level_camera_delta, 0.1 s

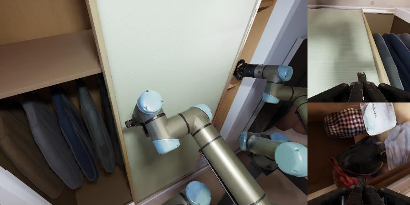R 489 594 942, -53 39 75, -1 88 -47, 0. L -79 621 517, -24 87 44, -88 0 -47, 0. Camera 2063, 0 69 73, 100 0 0

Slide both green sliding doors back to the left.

R485499492497499503500 L500500500500500500499
